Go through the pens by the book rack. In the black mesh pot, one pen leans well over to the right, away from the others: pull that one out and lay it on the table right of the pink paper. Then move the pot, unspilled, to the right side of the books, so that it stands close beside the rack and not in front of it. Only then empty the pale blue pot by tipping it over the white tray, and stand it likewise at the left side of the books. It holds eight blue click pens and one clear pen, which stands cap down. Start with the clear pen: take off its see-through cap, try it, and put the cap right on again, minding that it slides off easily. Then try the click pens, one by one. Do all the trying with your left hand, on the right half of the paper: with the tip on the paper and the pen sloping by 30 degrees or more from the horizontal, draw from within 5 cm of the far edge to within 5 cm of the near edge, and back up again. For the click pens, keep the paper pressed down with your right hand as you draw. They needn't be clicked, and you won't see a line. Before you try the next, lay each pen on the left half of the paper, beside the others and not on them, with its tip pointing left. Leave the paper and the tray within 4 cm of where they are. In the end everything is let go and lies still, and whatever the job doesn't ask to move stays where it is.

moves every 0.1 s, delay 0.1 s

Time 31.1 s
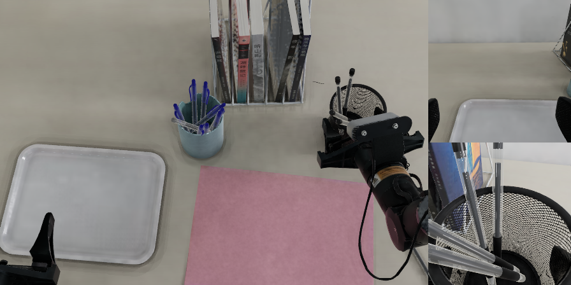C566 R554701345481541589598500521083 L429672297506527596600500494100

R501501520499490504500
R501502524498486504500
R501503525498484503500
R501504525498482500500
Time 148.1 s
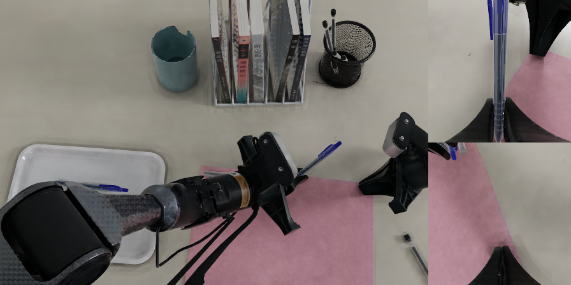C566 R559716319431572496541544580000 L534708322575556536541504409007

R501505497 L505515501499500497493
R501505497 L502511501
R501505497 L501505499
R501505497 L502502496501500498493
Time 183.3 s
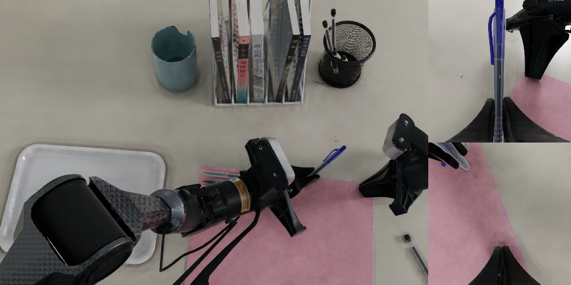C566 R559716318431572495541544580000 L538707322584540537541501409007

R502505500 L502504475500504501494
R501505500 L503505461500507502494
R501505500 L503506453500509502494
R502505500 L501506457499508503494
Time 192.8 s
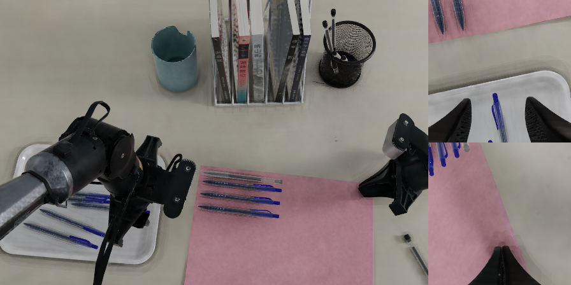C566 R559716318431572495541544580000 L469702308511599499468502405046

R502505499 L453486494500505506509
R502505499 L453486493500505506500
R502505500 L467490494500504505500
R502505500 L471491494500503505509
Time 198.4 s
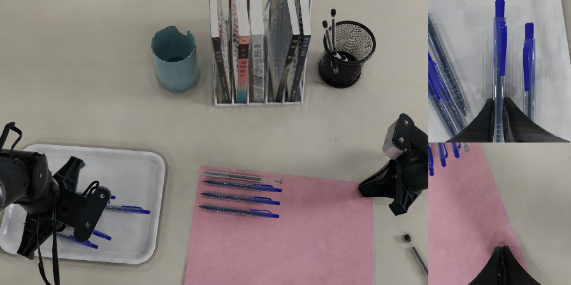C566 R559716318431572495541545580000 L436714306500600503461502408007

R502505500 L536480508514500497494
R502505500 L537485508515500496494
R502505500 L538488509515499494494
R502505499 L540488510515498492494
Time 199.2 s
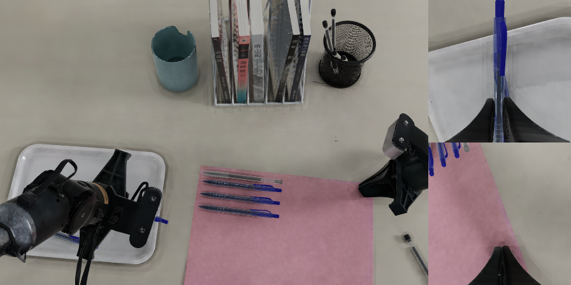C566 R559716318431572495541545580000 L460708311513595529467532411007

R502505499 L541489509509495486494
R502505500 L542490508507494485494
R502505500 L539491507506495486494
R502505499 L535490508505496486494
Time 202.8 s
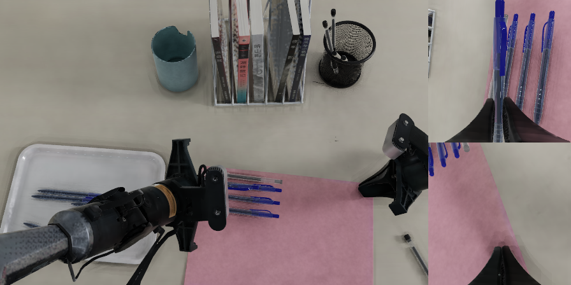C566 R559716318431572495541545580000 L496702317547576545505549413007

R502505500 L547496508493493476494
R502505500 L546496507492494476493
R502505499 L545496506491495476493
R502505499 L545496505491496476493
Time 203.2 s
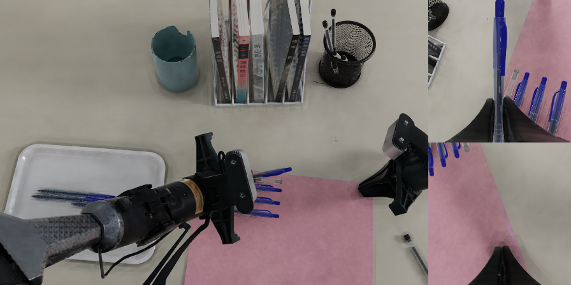C566 R559716318431572495541545580000 L512701320562564545526537411007

R502505499 L544496504491497477493
R502505500 L543496504490498477493
R502505500 L541496504490498477493
R502505500 L539497504489499478493
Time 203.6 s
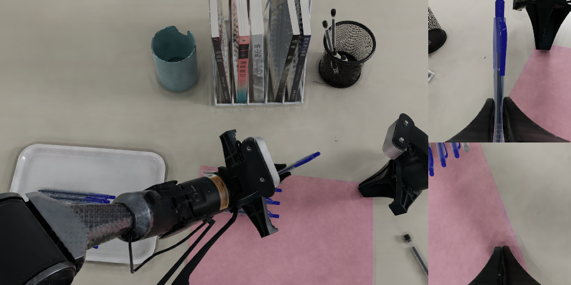C566 R559716318431572495541545580000 L526700322575552542538519409007

R502505499 L531503503491500482493
R502505499 L523508503493500486493
R502505500 L513513500496500491494
R502505500 L507515499498500495493
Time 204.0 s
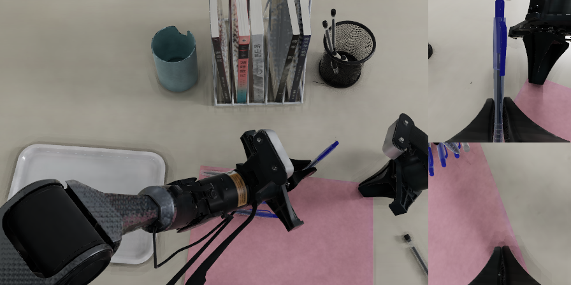C566 R559716318431572495541545580000 L536702323582542539541503409007

R502505499 L504512499
R502505500 L502508501
R502505500 L503502496501501498493
R502505500 L502501490
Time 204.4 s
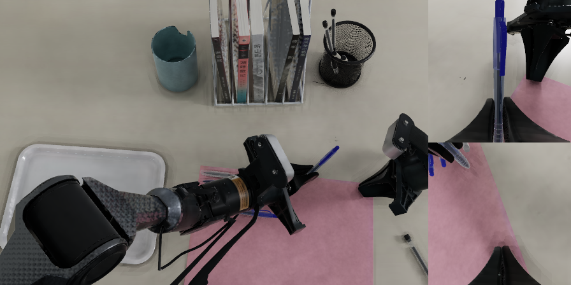C566 R559716318431572495541545580000 L537705322583540538541501409007

R502505499 L503501475501504499493
R502505499 L503502463501507499493
R502505500 L502502468501506499493
R502505499 L501502466500507499493
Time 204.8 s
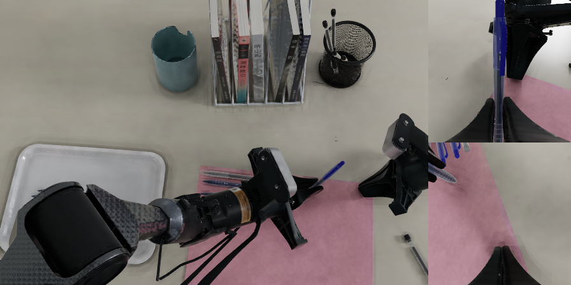C566 R559716318431572495541545580000 L538705316585540535537501407007

R502505500 L499503462500507500493
R502505499 L498503464500506500493
R502505500 L498503461500507500493
R502505500 L496503459500508500493
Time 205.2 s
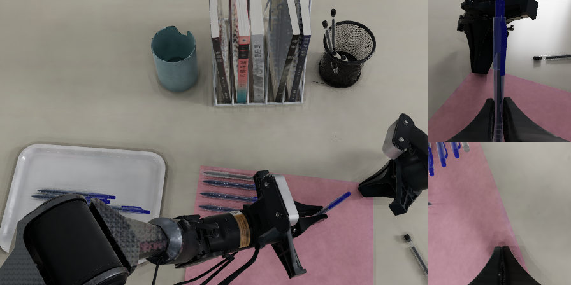C566 R559716318431572495541545580000 L539705305588539527530500404007

R502505499 L495503464500507500493
R502505499 L494503462501508500493
R502505500 L493503460501508500493
R502505500 L493503464501507500493
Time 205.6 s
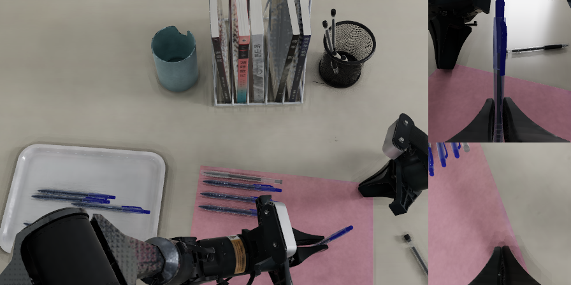C566 R559716318431572495541545580000 L538705293590539520521500402007

R502505499 L492504466500507500493
R502505500 L490504467500507500493
R502505500 L493504485500503501493
R502505499 L497505503500499501493
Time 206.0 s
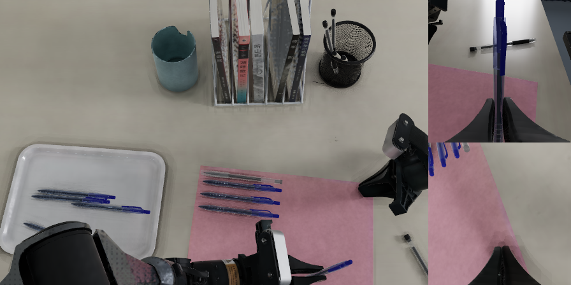C566 R559716318431572495541545580000 L537705281592538511512500401007

R502505499 L500505524500494501493
R502505500 L503505537500492501493
R502505500 L502505536500492501493
R502505499 L501506538500492501493
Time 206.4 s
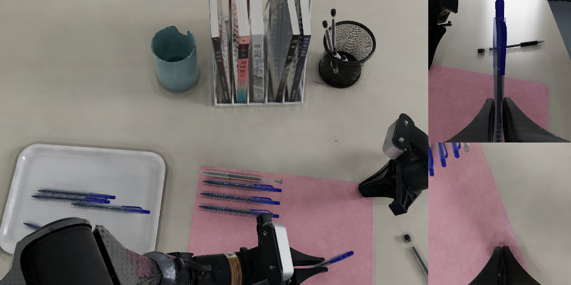C566 R559716318431572495541545580000 L538705286591538515516501401007

R502505499 L500506540500491502493
R502505500 L500506537499492502493
R502505500 L498506539499492501493
R502505499 L497506542499491501493
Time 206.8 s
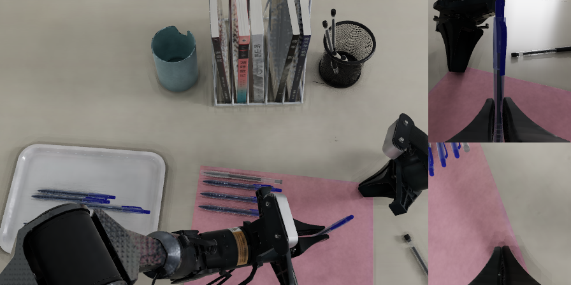C566 R559716318431572495541545580000 L539705298589539524525502403007

R502505500 L497506537499492501493
R502505499 L496506538499492501493
R502505500 L494507540499492501493
R502505500 L494506536499493501493
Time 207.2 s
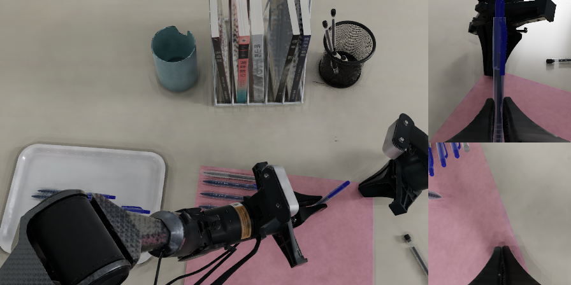C566 R559716318431572495541545580000 L539705311587538531533502406007

R502505499 L493506532499493501493
R502505499 L494504528499494501493
R502505499 L495504520499496501493
R502505500 L495495513
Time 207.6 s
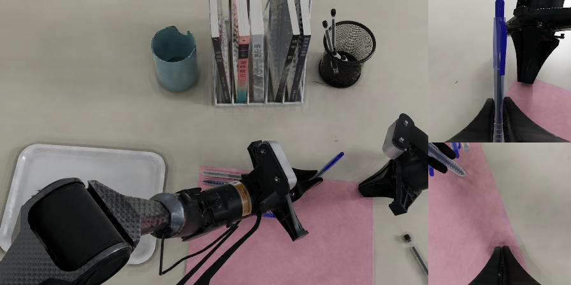C566 R559716318431572495541545580000 L538705320585538537539501408007

R502505500 L496485507
R502505499 L497481504
R502505499 L498479503
R502505499 L498487503
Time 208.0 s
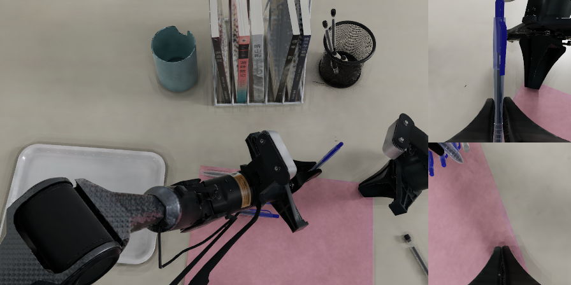C566 R559716318431572495541545580000 L538701322584540538541501409007

R502505499 L498494503
R502505500 L498498503
R502505500 L498498503
R502505499 L498498503
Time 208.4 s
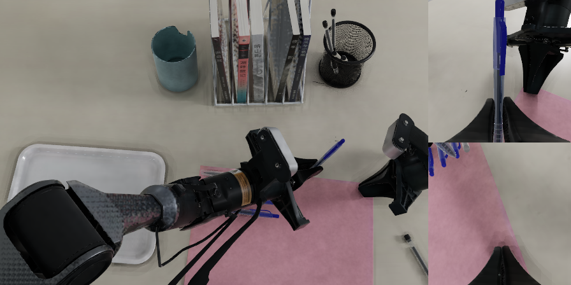C566 R559716318431572495541545580000 L538699322584540538541501409007

R502505499 L498498503
R502505500 L498499503
R502505500 L499499502
R502505499
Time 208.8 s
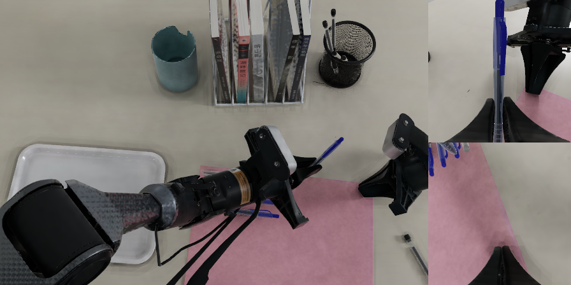C566 R559716318431572495541545580000 L537699323583540538541501409007

R502505499
R502505500
R502505500
R502505499
R502505499 L499500498501500502493
R502505500 L497501497502499505493
R502505500 L491503494503500512493
R502505500 L485508491504499518493
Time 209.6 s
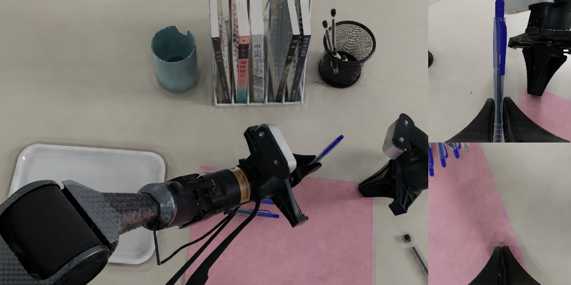C566 R559716318431572495541545580000 L537697324582541539542503409007

R502505500 L482512487504500522493
R502505499 L480514485503501524493
R502505499 L478514484502502525493
R502505500 L477513484501503526493
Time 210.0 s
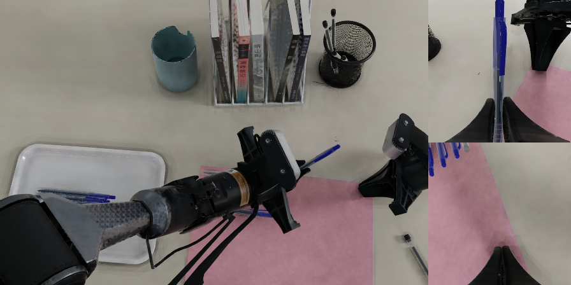C566 R559716318431572495541545580000 L531698321572555542539518410007

R502505500 L477514483500504526493
R502505499 L477513483499505526493
R502505499 L478511483498506525494
R502505499 L479509483497506524494
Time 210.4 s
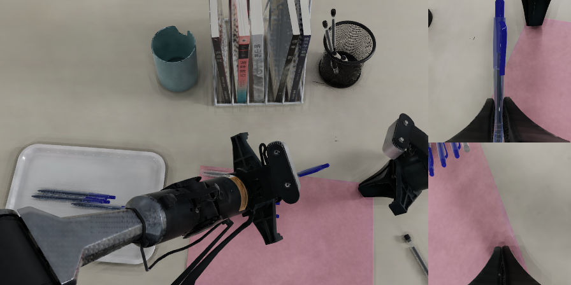C566 R559716318431572495541545580000 L525701318558570540530528409007

R502505499 L479509483495507524493
R502505499 L478509482494507524494
R502505500 L478510481492508523494
R502505500 L477511480490508523494
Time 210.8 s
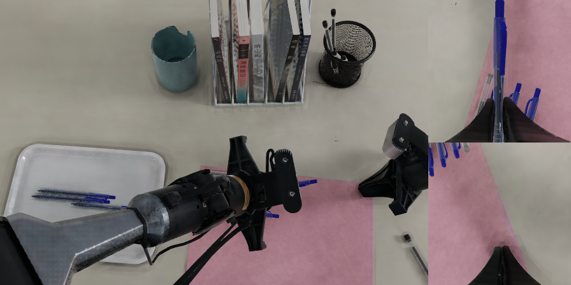C566 R559716318431572495541545580000 L517703314539586534514531406007

R502505499 L477511481488509522494
R502505499 L477511481487509522494
R502505500 L476513480485509522494
R502505500 L475514480484509521494
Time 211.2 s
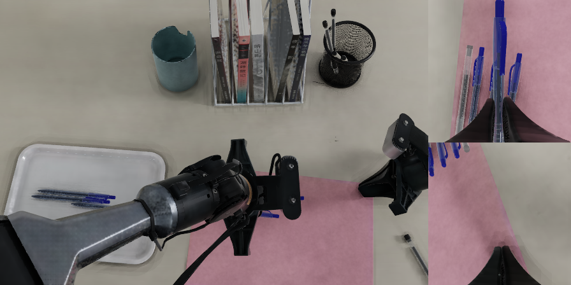C566 R559716318431572495541545580000 L511703310523594524501524403007

R502505500 L477516481484508519494
R502505499 L478517483484507517494
R502505499 L484521486487505512494
R502505500 L490522489491504508494
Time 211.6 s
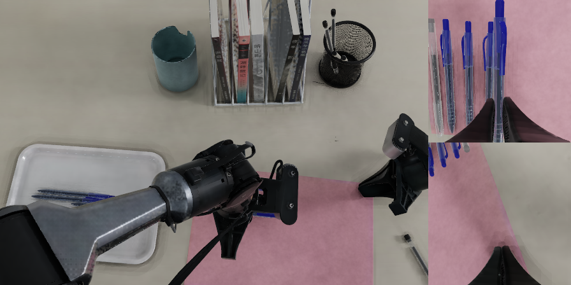C566 R559716318431572495541545580000 L505706306505600508489509401007

R502505500 L494521491494502505494
R502505499 L496517493495501504494
R502505499 L497515494496501503494
R502505500 L497514494497501502494
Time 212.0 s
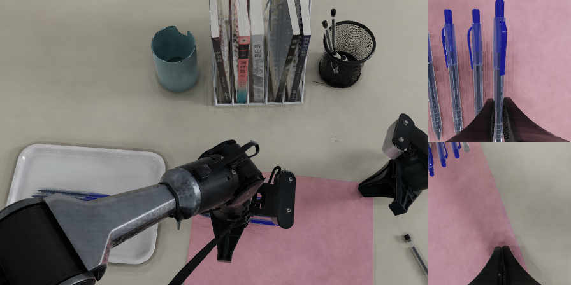C566 R559716318431572495541545580000 L503711305500600504487504401007

R502505500 L498514494497501501494
R502505499 L498515495497501501494
R502505499 L497515494497501502494
R502505500 L496515494497500502494
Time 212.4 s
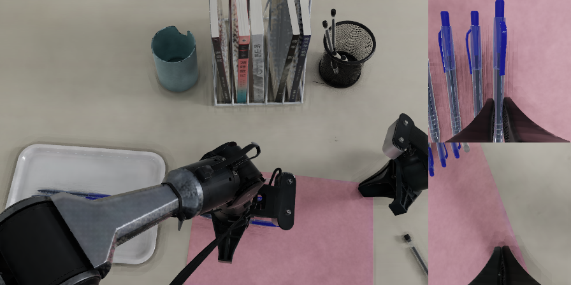C566 R559716318431572495541545580000 L503713305501600504486504401007

R502505500 L496512493497500502494
R502505500 L496510493497500502494
R502505499 L496509493497501502494
R502505499 L496509493497501502494
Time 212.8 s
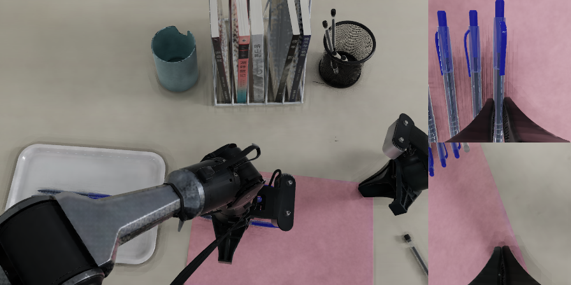C566 R559716318431572495541545580000 L503714305501600504486504401007

R502505500 L496509493497501502494
R502505500 L496507494497500502494
R502505499 L498504496
R502505499 L499501498
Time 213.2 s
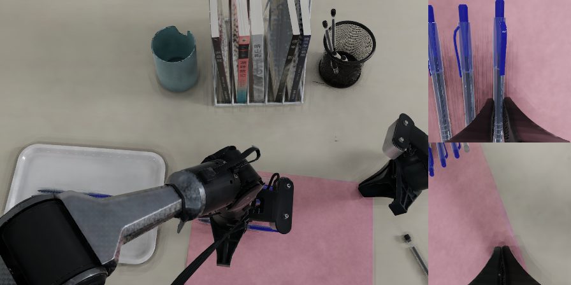C566 R559716318431572495541545580000 L503716304499600501486501401007

R502505499
R502505499
R502505499
R502505500
R502505499
R502505499
R502505499
R502505500
R502505500
R502505499
R502505499 L500500500500500500514
R502505499 L500500500500500500510
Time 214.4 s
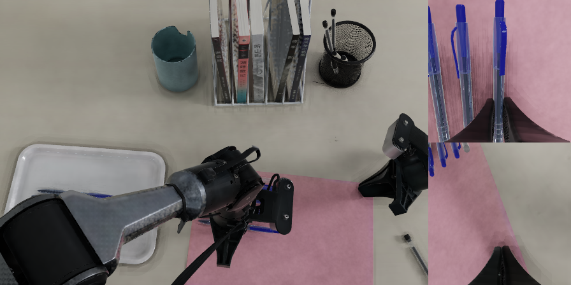C566 R559716318431572495541545580000 L503716303499600501486501401009

R502505499 L500500500500500500506
R502505500
R502505500
R502505499
R502505499 L499495500
R502505499 L498489500
R502505499 L488482499500503501500
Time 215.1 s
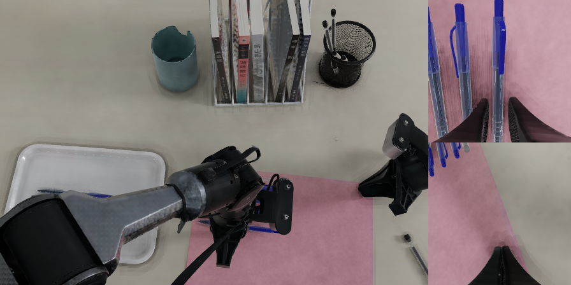C566 R559716318431572495541545580000 L502716303499600501486501401017

R502505499 L479475499499505501500
R502505499 L468476499499507501510
R502505499 L460481498498509502510
R502505499 L459486497498509502505
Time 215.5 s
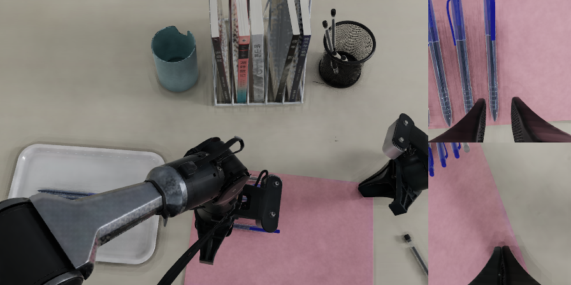C566 R559716318431572495541545580000 L495710303497600499481499402024

R502505499 L458488496498509502509
R502505499 L458488496498508501508
R502505500 L458488496498508501500
R502505500 L458488496498507500508
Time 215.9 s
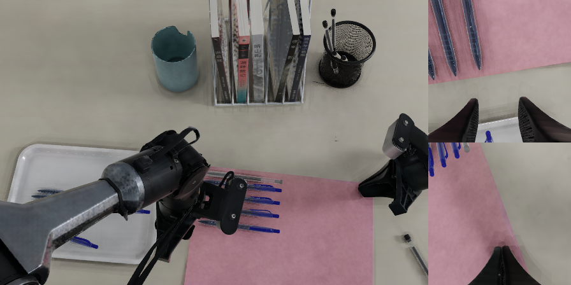C566 R559716318431572495541545580000 L482706303495600497472496404034

R502505500 L458488495498506500508
R502505499 L458489495498505500500
R502505499 L458489495499504499508
R502505499 L457489495500504499508
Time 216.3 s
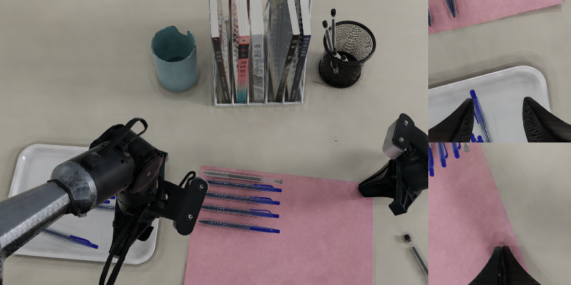C566 R559716318431572495541545580000 L468702302495600495466494406043

R502505499 L459489495500503498500
R502505500 L458489495501502498508
R502505499 L458489495501501498508
R502505499 L459489495
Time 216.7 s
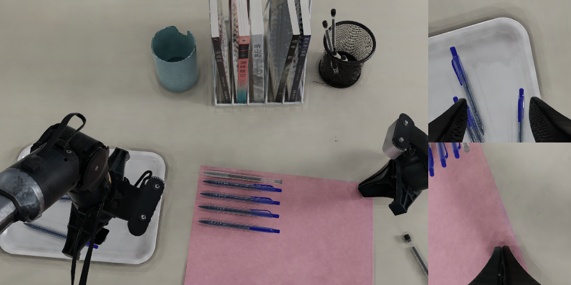C566 R559716318431572495541545580000 L454698302497600496464495407054

R502505500 L463490495502500499508
R502505499 L468492495502499499507
R502505499 L474494495
R502505500 L479495495502499499500
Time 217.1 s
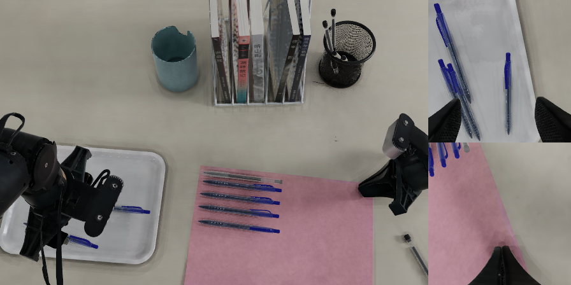C566 R559716318431572495541545580000 L442695301499600498465498406063

R502505499 L483496496
R502505499 L487497496
R502505499 L490498497
R502505499 L491498496501499500500
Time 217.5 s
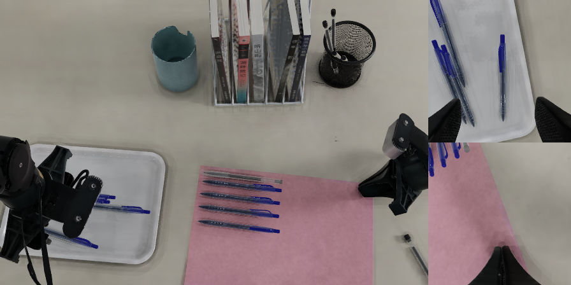C566 R559716318431572495541545580000 L436694301499600500466500406063

R502505500 L491498496
R502505499 L491498496
R502505499 L491498497
R502505500 L494498496
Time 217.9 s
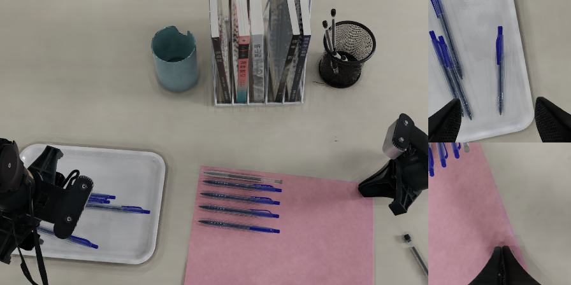C566 R559716318431572495541545580000 L434693301500600501467501406063

R502505500 L497499496
R502505499 L498500497
R502505499 L499500497
R502505499 L499500497
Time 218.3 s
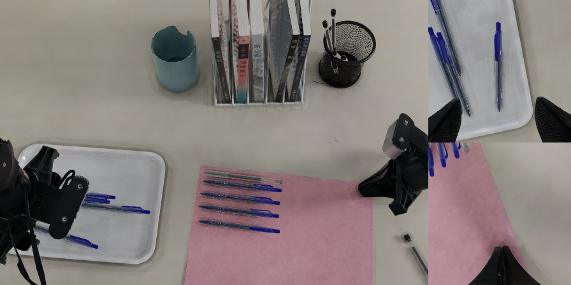C566 R559716318431572495541545580000 L433693301500600501467501406063

R502505499 L499500497
R502505499 L499500498
R502505499
R502505500
R502505500
R502505499
R502505499
R502505500
R502505499 L507500500500503500500
R502505499 L514501500500506500500
R502505499 L527501501499511500500
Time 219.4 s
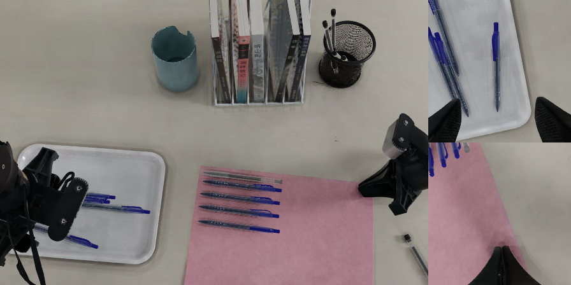C566 R559716318431572495541545580000 L433693300500600501467501406063

R502505499 L537500502499516501500
R502505500 L534500504499513501500
R502505500 L535500505499513501500
R502505499 L538500505499513501500
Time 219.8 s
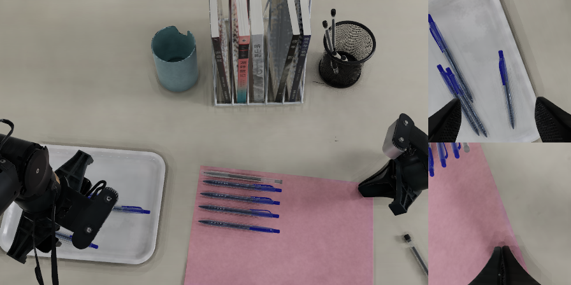C566 R559716318431572495541545580000 L444693300500600500451500413063

R502505499 L542500505499515501500
R502505499 L543500505499514501500
R502505499 L544500504500513501500
R502505499 L545500504500512501500
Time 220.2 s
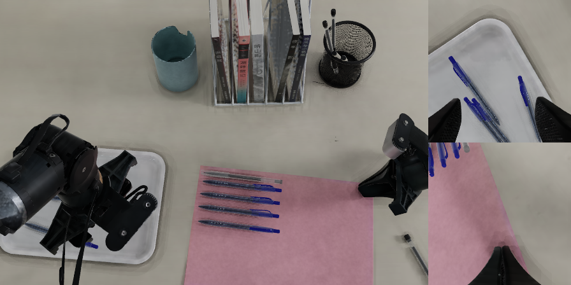C566 R559716318431572495541545580000 L457692301499600499437498422063

R502505500 L533501503500508501500
R502505499 L533501504501507501500
R502505499 L536501504501508500500
R502505499 L543500504502509500500
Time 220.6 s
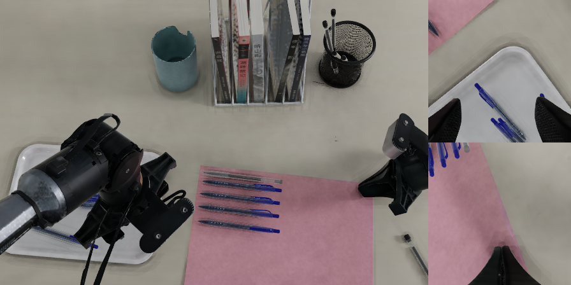C566 R559716318431572495541545580000 L469693301499600498429498429063

R502505499 L533500503501507500500
R502505499 L533500503501506500500
R502505499 L537501504502506500500
R502505499 L544501504503506499500
